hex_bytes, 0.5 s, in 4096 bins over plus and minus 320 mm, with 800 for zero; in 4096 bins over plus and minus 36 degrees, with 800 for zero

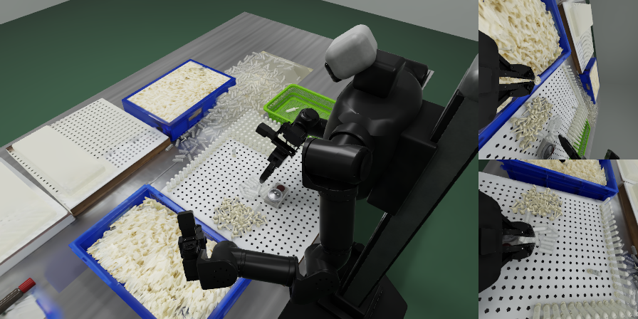R 99 1023 848, -40 91 -9, 47 29 83, 13. L -159 989 608, -13 56 82, 98 -4 19, 3. Camera 1075, 0 73 69, 100 0 0

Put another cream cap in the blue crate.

800800800800800800FFF7287C364E9446FB7A6FFF
